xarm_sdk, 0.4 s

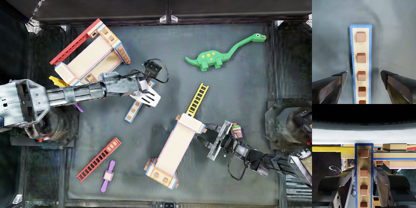R -16 -105 53, 46 87 -17, -89 47 0, 31. L 111 107 29, 0 0 -100, -52 -86 0, 52. Camera -6 5 862, 10 6 -99, 0 -100 -6
right.set_servo_cartesian([-16.2, -104.8, 53.1, -179.8, 80.3, -117.5])
right.set_gripper_position(431)
left.set_servo_cartesian([110.6, 106.9, 29.2, 179.9, -0.2, -31.2])
left.set_gripper_position(731)

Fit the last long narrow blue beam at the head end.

right.set_servo_cartesian([-16.2, -105.1, 53.0, -179.9, 80.3, -117.7])
right.set_gripper_position(0)
left.set_servo_cartesian([109.1, 111.7, 14.4, 180.4, 0.4, -31.2])
left.set_gripper_position(745)
